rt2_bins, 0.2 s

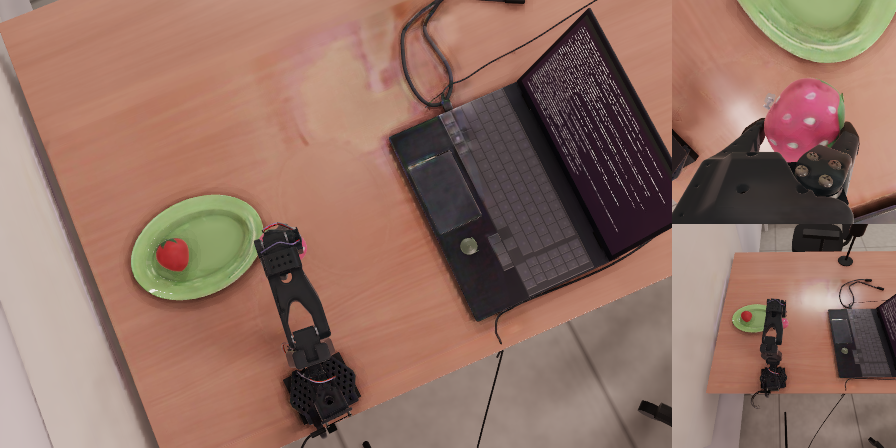R 182 -28 93, -1 0 -100, 85 -52 -1, 56. Camera -96 15 1587, 19 -9 -98, -44 -90 0

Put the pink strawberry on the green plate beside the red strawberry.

0 159 158 129 126 116 183 219
